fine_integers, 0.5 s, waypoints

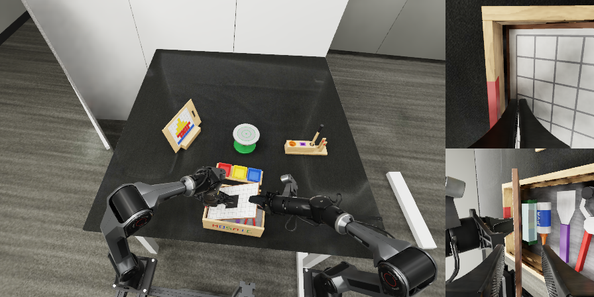R 224 -78 166, 30 79 -54, -6 -55 -83, 34. L 242 79 84, 10 -1 -99, -10 -99 0, 0. Camera -137 33 999, 57 2 -82, 6 -100 2
22420,-7761,16611,-21422,2440,-2873,3415,24234,7888,8423,31271,-1614,1565,0

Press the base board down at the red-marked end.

22352,-7478,16591,-21454,2188,-2789,3448,24152,7853,8472,31233,-1587,1588,0
